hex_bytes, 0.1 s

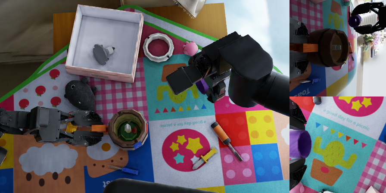R 159 1061 287, -5 100 -3, -49 0 87, 56. L -123 1049 159, 88 47 0, 1 -1 -100, 16. Camera 1115, 0 97 23, 100 0 0

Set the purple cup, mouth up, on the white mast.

8B18377767C58E583BD0C800800800800800800FFF
